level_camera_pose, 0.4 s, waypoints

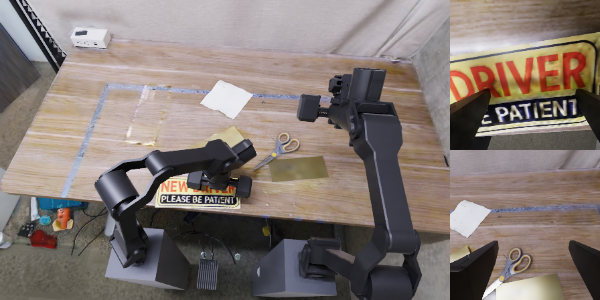R 279 563 441, 2 66 75, 100 5 -7, 72. L 0 822 301, -1 100 0, 98 1 -17, 86. Camera 838, 2 88 48, 100 -2 0
R570641360502566575600505493072 L500705325499600500598501483086

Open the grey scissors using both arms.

R570654368493582557576542450025 L503696327500600500598500482047
